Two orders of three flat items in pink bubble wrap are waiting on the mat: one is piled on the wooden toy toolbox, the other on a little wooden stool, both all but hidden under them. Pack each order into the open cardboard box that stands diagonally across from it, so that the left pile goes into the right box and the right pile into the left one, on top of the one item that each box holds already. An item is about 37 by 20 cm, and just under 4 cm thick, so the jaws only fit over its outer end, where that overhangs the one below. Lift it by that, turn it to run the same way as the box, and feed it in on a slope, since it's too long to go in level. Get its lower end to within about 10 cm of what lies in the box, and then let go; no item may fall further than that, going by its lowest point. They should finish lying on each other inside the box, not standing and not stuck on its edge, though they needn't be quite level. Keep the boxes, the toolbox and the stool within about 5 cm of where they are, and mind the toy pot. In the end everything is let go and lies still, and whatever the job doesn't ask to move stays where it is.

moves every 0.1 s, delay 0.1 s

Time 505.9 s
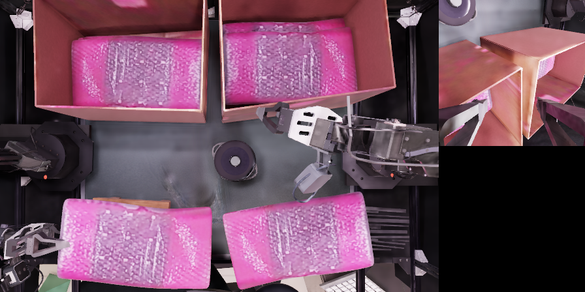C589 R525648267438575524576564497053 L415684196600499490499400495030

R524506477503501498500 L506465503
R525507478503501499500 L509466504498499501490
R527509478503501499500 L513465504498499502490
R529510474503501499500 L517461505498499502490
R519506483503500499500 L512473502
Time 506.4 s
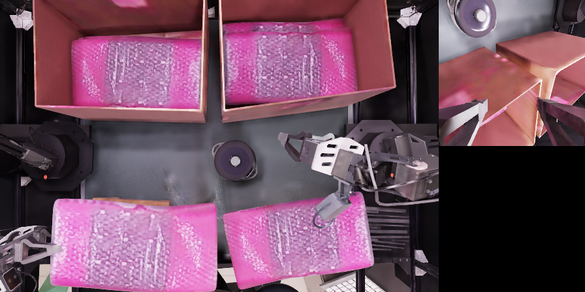C589 R537652255440575528578563497053 L419668198600500494499400493030

R518506485 L514474503497499502490
R521508486503501500500 L518473505498499504490
R525510479 L523467507497499505490
R517507484 L516476503497500503490
R516507487 L517476503496501503490
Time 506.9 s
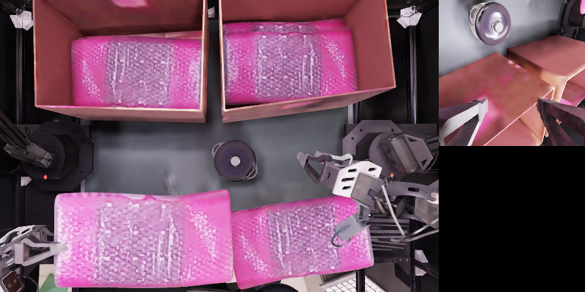C589 R546656246441575530578562499053 L427657203600505499505400493030

R518508489503501501500 L520474504497502504490
R521509482503499501500 L526469508497501505490
R515507487 L519476505497500503490
R514507490 L518475505497501502490
R516508490502501502500 L521473506497502503490
